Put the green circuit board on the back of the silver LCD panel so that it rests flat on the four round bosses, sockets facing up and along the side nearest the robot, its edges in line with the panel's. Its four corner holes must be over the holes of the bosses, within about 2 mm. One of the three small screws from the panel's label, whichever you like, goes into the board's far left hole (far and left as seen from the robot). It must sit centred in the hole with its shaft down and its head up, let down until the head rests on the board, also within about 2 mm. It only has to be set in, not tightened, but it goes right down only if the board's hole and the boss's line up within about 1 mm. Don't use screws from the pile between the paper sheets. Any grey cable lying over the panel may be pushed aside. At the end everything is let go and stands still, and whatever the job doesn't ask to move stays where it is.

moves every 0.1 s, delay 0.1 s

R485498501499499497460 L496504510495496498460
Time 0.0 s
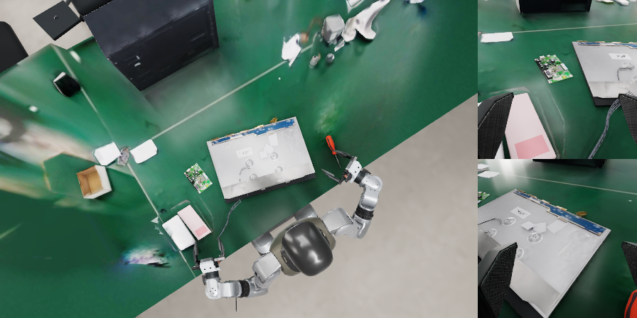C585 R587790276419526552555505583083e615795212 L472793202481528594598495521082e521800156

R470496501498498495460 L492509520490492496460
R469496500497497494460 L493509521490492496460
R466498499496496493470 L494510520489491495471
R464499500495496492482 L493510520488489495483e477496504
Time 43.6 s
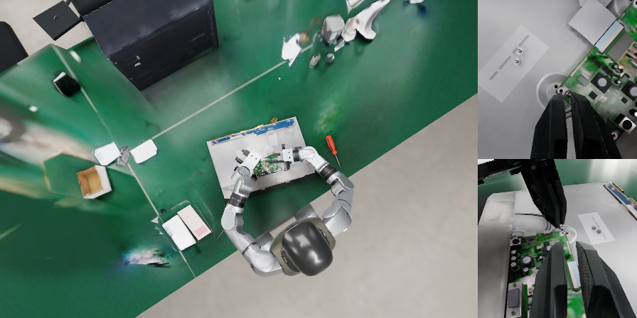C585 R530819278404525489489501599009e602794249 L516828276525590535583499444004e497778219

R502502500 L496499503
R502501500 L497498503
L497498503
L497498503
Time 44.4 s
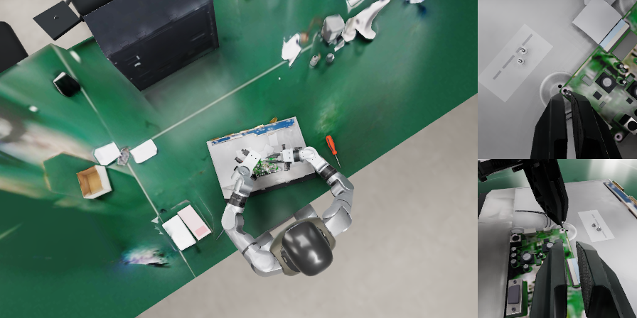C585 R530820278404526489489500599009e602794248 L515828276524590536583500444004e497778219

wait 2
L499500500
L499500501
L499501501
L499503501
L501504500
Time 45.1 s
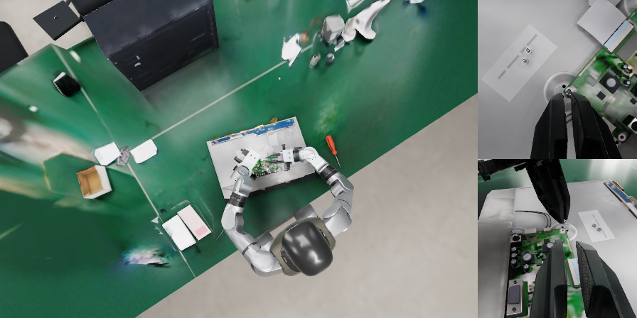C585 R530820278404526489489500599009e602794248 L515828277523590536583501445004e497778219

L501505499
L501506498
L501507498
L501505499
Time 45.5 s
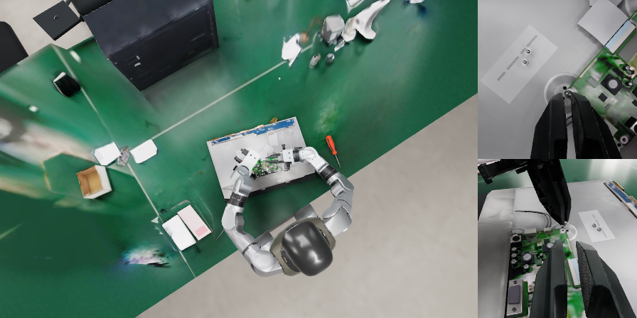C585 R530820278404526489489500599009e602794248 L515828277524590537583501444004e497779219

L501504499
L501503498
L501502499
L502502498
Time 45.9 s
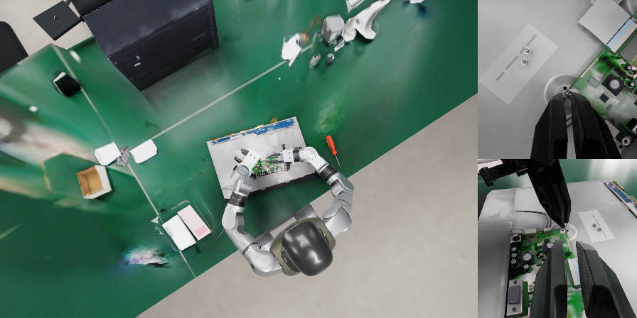C585 R530820278404526489489500599009e602794248 L515829277524590536583501444004e498779219

L501502498
L501502499
hold
hold
hold
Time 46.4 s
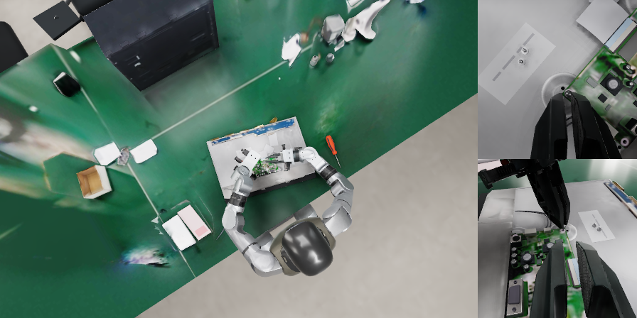C585 R530820278404526489489500599009e602794248 L515829277524590536583500444004e498779219

hold
L500501500
L500502500
L500502500
L500502500
hold
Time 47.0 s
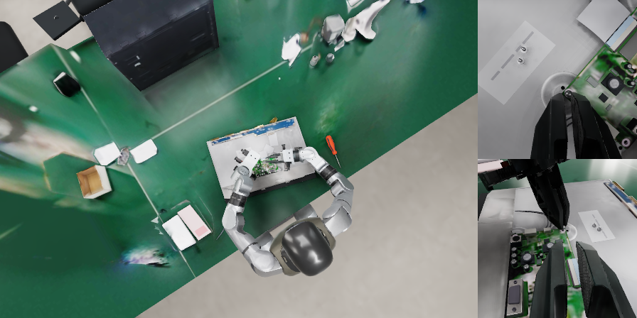C585 R530820278404526489489500599009e602794248 L515830277524590536583500444004e498779219

hold
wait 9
L500501500
hold
L500502500
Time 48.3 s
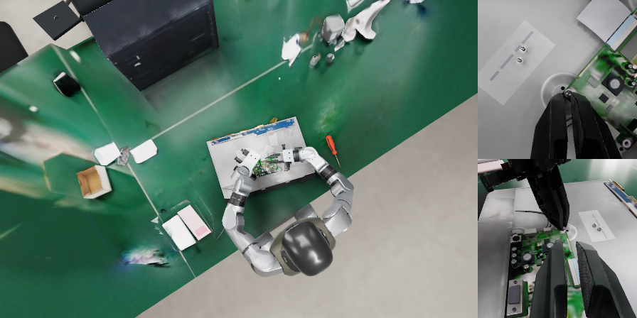C585 R530820278404526489489500599009e602794248 L515830277524590536583500444004e498780219

hold
hold
hold
hold
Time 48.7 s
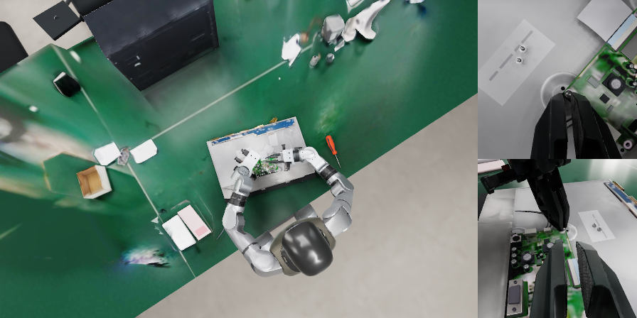C585 R530820278404526489489500599009e602794248 L515831277524590536583500444004e498780219

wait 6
L500500500500500500514
L500500500500500500508
L500500500500499500505
hold
hold
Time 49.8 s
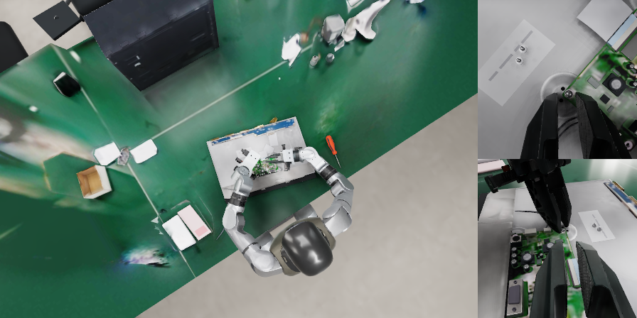C585 R530820278404526489489500599009e602794248 L515831277524590536583500444012e498780219

hold
hold
L500494500
L500488500
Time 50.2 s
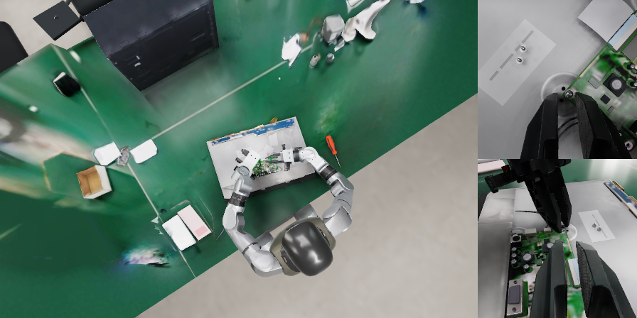C585 R530820278404526489489500599009e602794248 L515831277523590536583501445012e498780219

R504497501 L499482498
R508495502 L498481497
R509493503 L499484496
R508493503 L500487497
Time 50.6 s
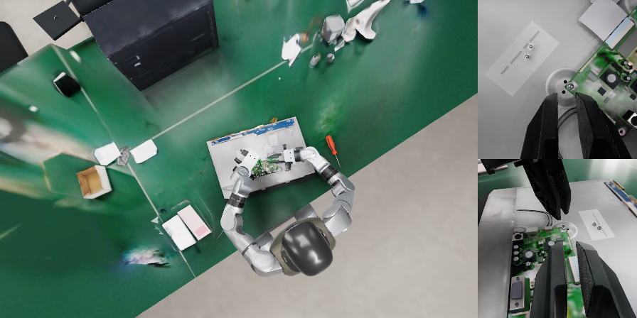C585 R532819278404526489489500599009e603794248 L514826276522591536584501445012e496778218

R507494502 L500488498
R506495502 L499490498
R505496503 L499491499
R505496503 L499491499
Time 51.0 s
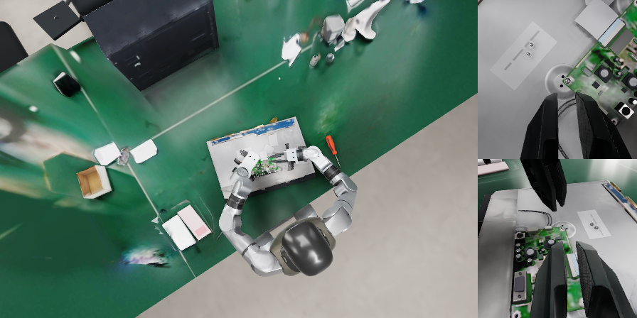C585 R534817278404526489488500599009e605793248 L514823275523591536584501445012e495777218

R505496502 L499491499
R506496502 L499491499
R504497502 L500493500
R503498502 L500495500
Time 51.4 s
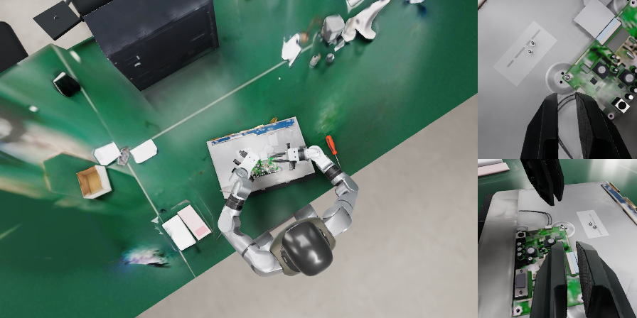C585 R535817278404526489488500599009e606793247 L513821274523591536584501445012e494776217

R502498502 L500496501
R501499502 L500497501
R501499502 L500497501
R501499502 L500497501
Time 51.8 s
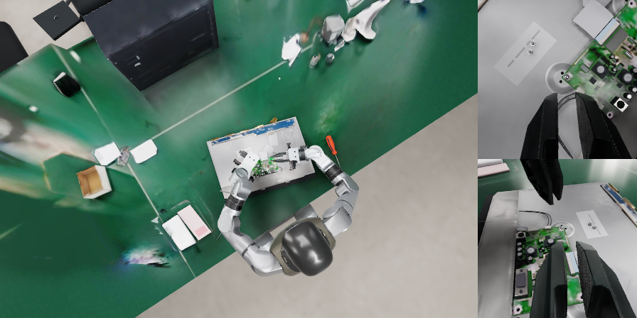C585 R535816278404526489488500599009e606792248 L513821274523591536583501445012e494776217

L500498501
hold
hold
hold
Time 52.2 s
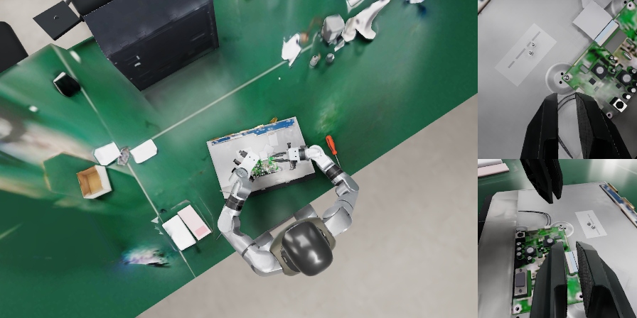C585 R535816279404526489489500599009e606792248 L513821274523590536583501445012e494775217

hold
hold
hold
hold
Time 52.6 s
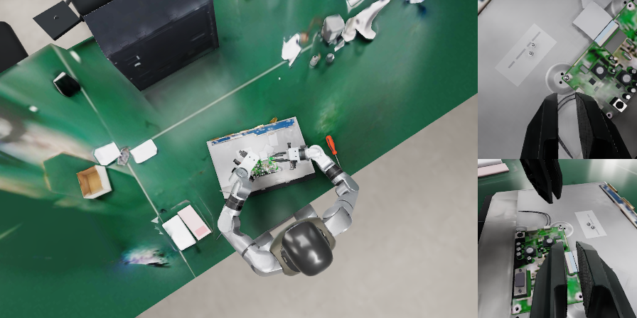C585 R535816279404526489489500599009e606792248 L513820274523590536583501445012e494775217

hold
hold
hold
hold
